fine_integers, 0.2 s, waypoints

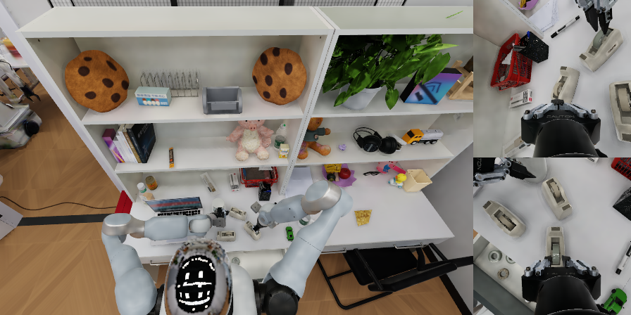R 393 -218 72, 15 11 -98, 62 -79 0, 26. L 504 -62 90, 57 -46 -68, -77 -3 -63, 0. Camera -108 -64 1288, 65 -4 -75, -4 -100 2
39308,-21833,7214,-29007,-10028,-2736,2558,50368,-6240,8983,-17999,20827,-11784,0

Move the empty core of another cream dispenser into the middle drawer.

39881,-21550,10615,-28635,-10573,-3015,2686,50339,-6243,8956,-17985,20833,-11792,0
